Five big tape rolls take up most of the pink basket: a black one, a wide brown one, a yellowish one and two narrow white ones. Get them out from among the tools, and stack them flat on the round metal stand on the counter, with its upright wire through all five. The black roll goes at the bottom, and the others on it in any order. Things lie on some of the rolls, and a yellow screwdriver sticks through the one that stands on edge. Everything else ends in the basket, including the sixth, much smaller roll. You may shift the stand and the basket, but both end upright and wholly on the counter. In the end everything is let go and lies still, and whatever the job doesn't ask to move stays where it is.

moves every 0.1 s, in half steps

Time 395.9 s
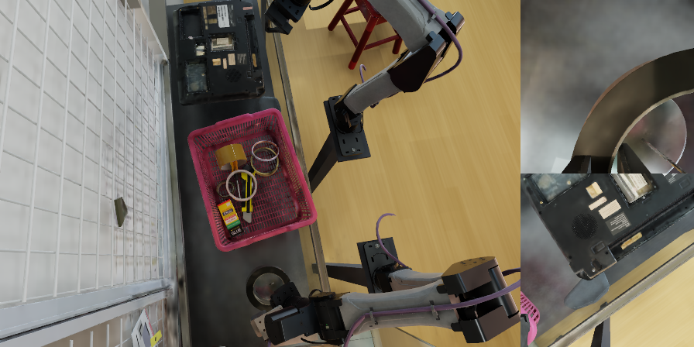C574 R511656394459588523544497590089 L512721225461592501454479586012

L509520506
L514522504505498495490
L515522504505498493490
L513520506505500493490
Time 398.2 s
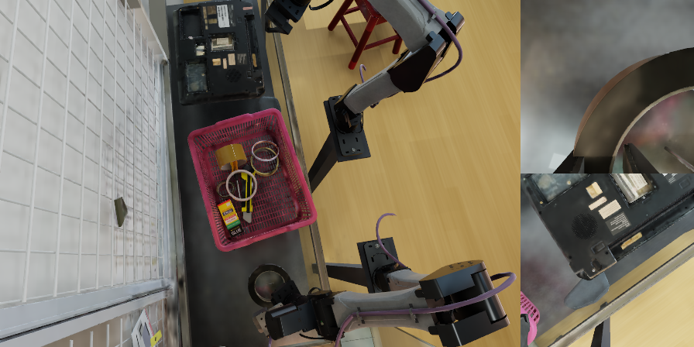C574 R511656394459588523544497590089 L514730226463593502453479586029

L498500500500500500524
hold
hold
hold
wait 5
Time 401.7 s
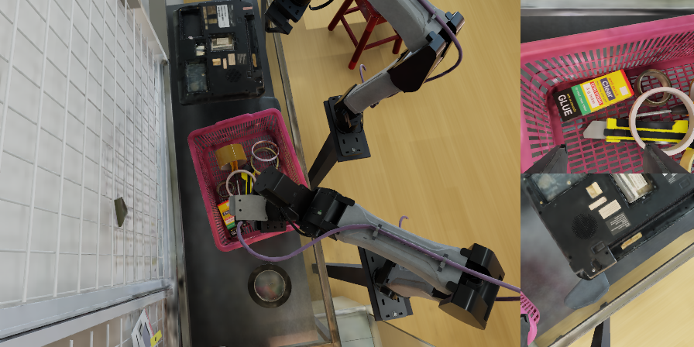C574 R511656394459588523544497590089 L495693283440580507497489599037

L413532616492518551495
L433554577493514543500
L455574542492512535500
L478570509494508523500
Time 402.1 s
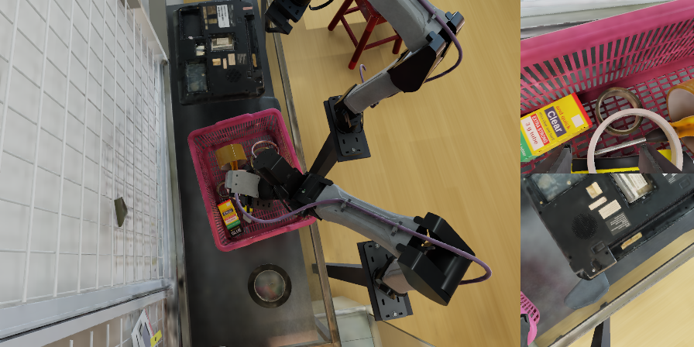C574 R511656394459588523544497590089 L488707295431572510508494599034

L486556496493504517500
L486520498498502516500
L484498499500500514500
L486490498500500512500
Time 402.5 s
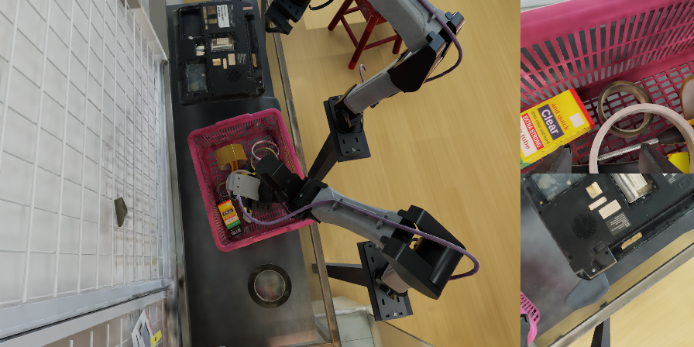C574 R511656394459588523544497590089 L487713295429570510510495599034

L490494496498500510500
L495498495497500508500
L495500493497500506500
L497502493
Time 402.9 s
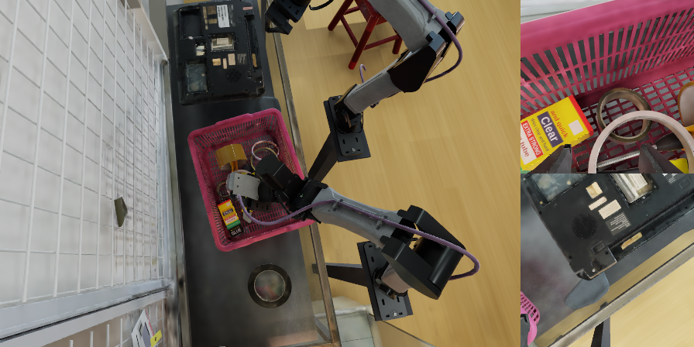C574 R511656394459588523544497590089 L487712296427568511510495599034

L499502496
L499500496
hold
hold
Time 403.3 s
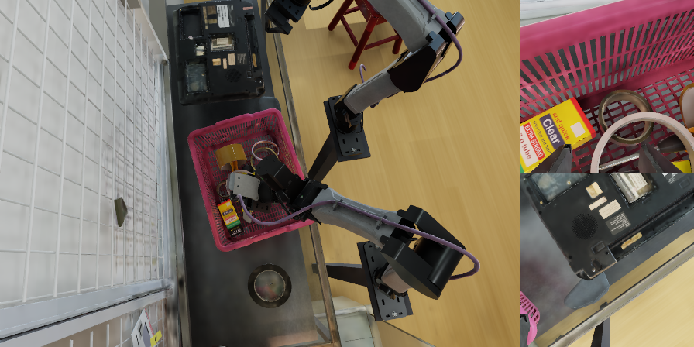C574 R511656394459588523544497590089 L486712295427567510510496599034

hold
L496516499501498504500
L491532503503498509500
L493548503501500506500
L495552503
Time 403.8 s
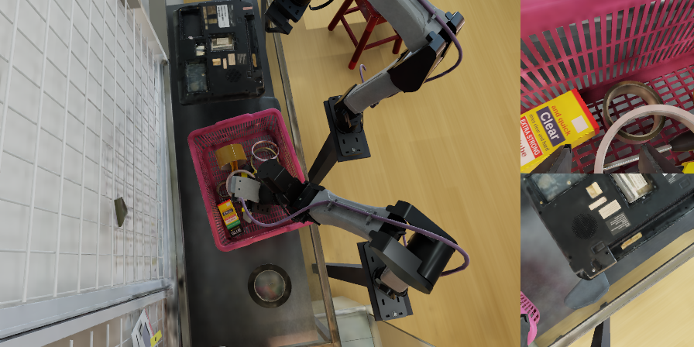C574 R511656394459588523544497590089 L487719294426567509510497599034

L495536505
L493524507503500505500
L491518509
L491518507
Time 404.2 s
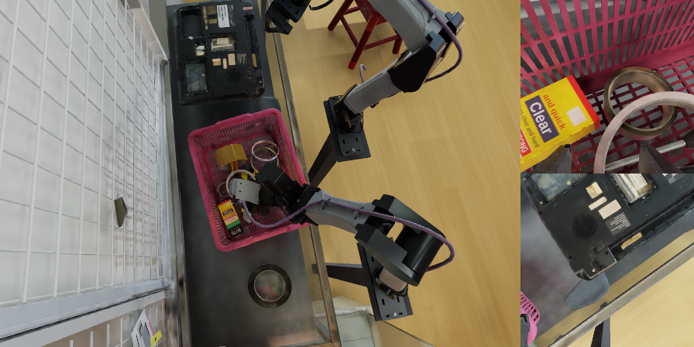C574 R511656394459588523544497590089 L486724295425566510510497599034

L495522505
L498526502500500500500
L500518502
L500510502
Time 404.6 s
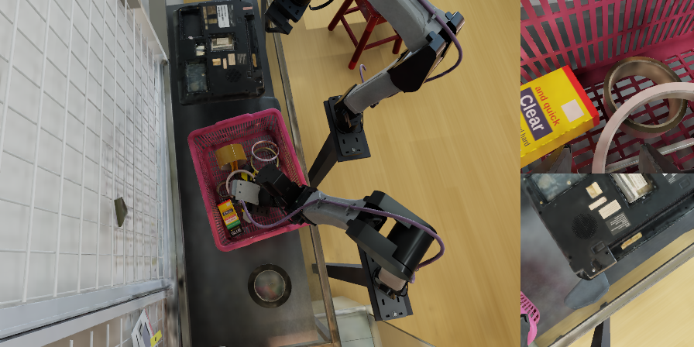C574 R511656394459588523544497590089 L486727295426566509510497599034

hold
hold
hold
hold
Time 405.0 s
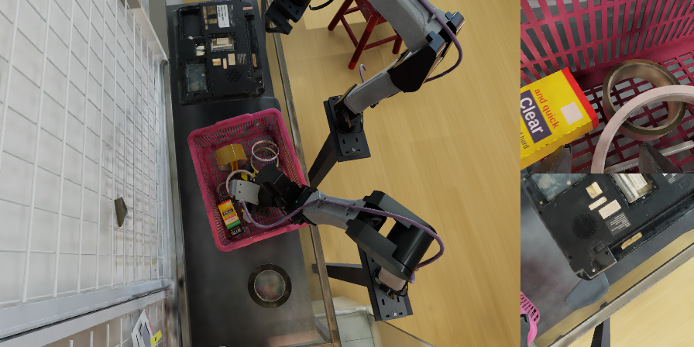C574 R511656394459588523544497590089 L486727295425566510510497599034

hold
hold
hold
hold
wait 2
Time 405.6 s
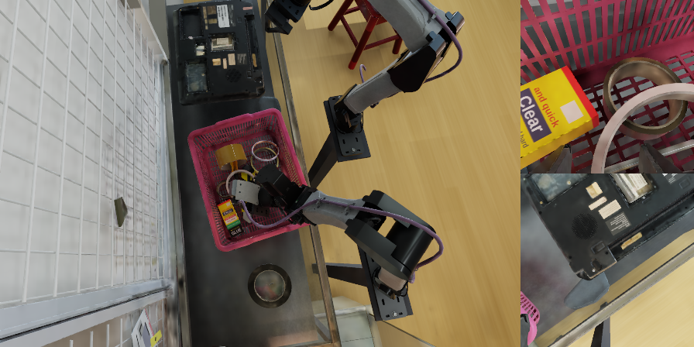C574 R511656394459588523544497590089 L486728295425566509510497599034

L500500500500500500466
L500500500500500500466
L500500500500500500487
L500500500500500500491
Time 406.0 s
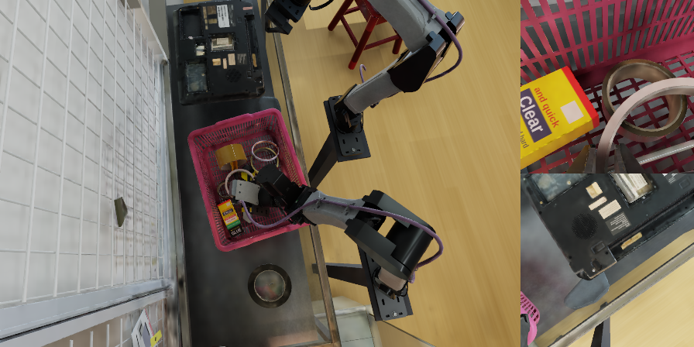C574 R511656394459588523544497590089 L486728295425566509510497599009

L500500500500500500491
L500500502500500500491
L500472500
L500444500
L505414481
L507386467502502500491
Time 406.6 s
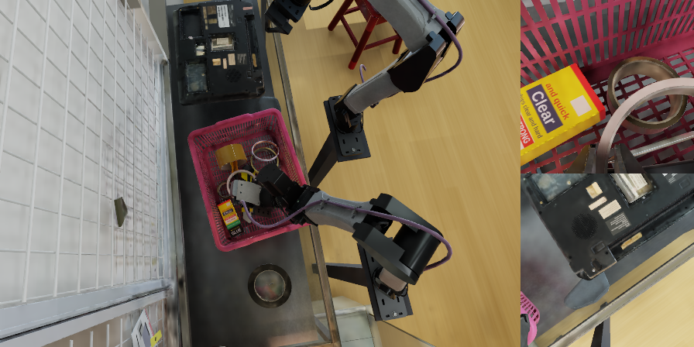C574 R511656394459588523544497590089 L487723293426567508510499599009

L509368443504504501491
L517372420503504496491
L527386407499506492491
L537400407498510488491
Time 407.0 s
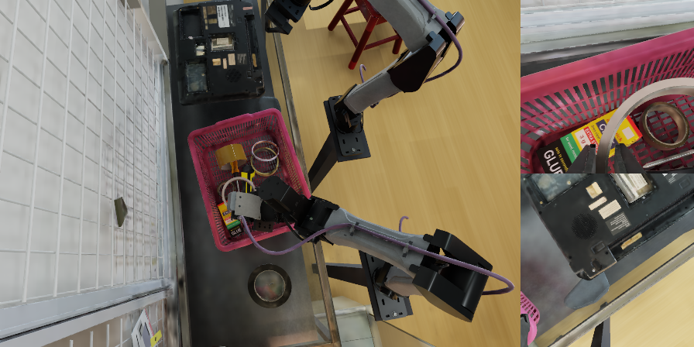C574 R511656394459588523544497590089 L487702280424565509508496600009

L543410404496514485491
L546412400496514485491
L547414392498516488491
L550420386500518488491
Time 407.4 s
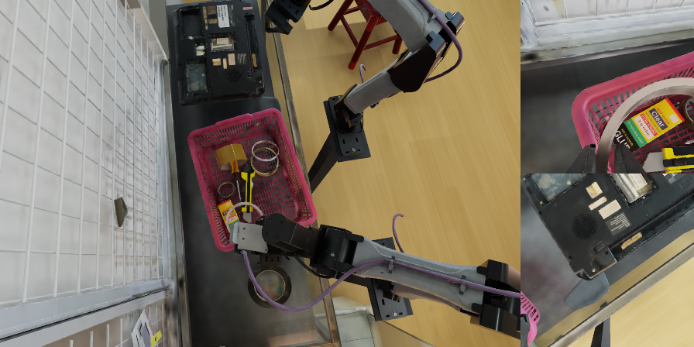C574 R511656394459588523544497590089 L492689260428569508508497600009

L553436379500520488491
L557446379500522488491
L558456386502524488491
L557460394504528490491
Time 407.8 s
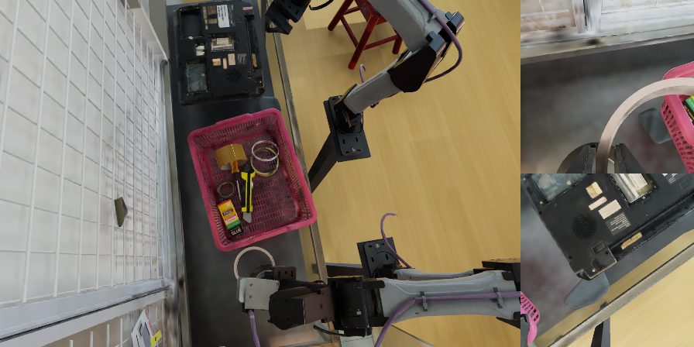C574 R511656394459588523544497590089 L499683234433574506506497600009

L549478421503530494491
L539496445503534496491
L524520488505530497491
L513530510506524499491
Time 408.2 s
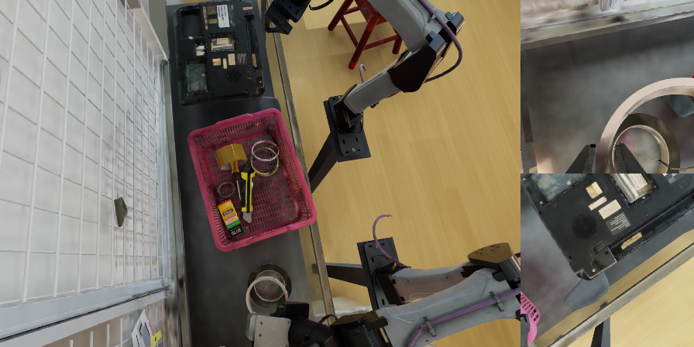C574 R511656394459588523544497590089 L504685221437577511513497599009

L505512519506518503491
L503502517505512505491
L498486512505508507491
L498484510505506507491
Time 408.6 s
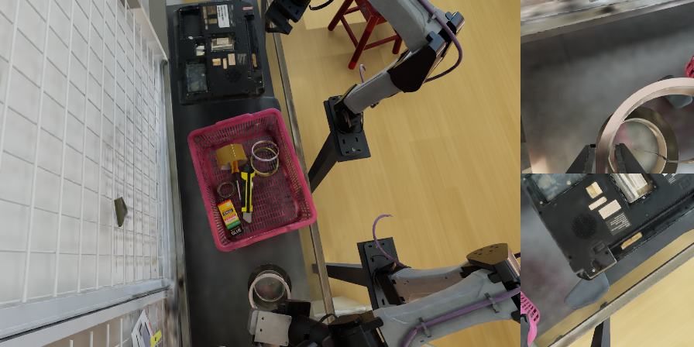C574 R511656394459588523544497590089 L505688223439578514517496598009

L498486510505506507491
L498486510505504507491
L499486508503504505491
L499488504
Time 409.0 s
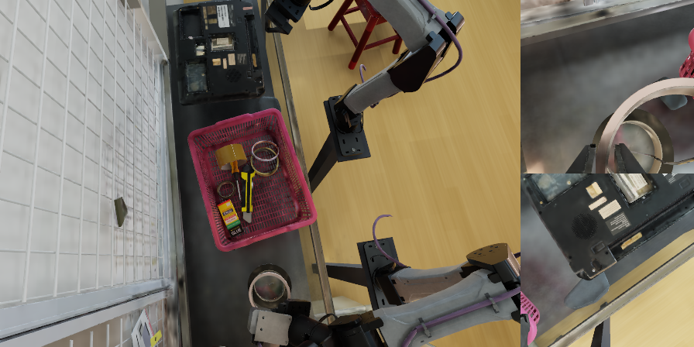C574 R511656394459588523544497590089 L505688224438577516519494598009

L500490502
L500490500
L500492500
L500492500
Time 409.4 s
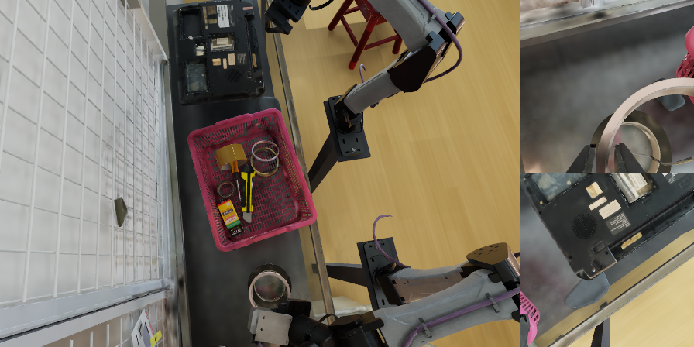C574 R511656394459588523544497590089 L505687224438576517520494598009

L500492500
L500494500
L500496500
hold
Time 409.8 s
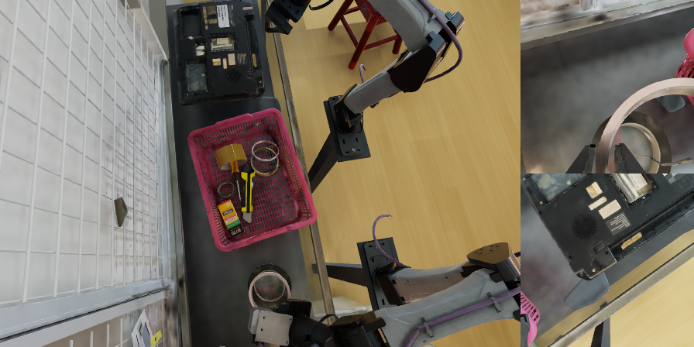C574 R511656394459588523544497590089 L505686224437576517520494598009

hold
hold
L496518501499500508491
L491536503498498514491
